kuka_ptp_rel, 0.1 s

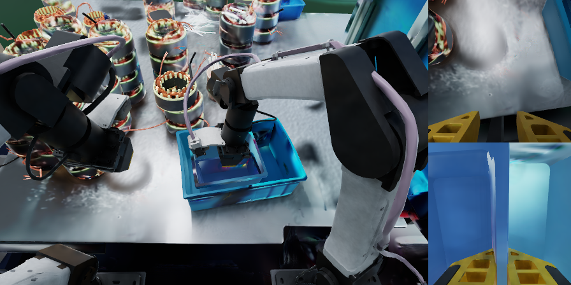R joints 29 107 71 -53 -9 -70, 285 -43 48, -5 16 -99, 99 16 -3, 2. L joints -20 57 59 -73 -3 -8, 189 173 193, 33 -6 -94, -19 -98 -1, 29. Camera -81 -1 569, 63 -2 -77, -2 -100 1

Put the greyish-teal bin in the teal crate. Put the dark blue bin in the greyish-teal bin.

R: PTP_REL {A1 0.04, A2 -0.03, A3 -0.14, A4 0.02, A5 0.07, A6 0.04}
R: GRIP(17.6)
L: GRIP(28.5)
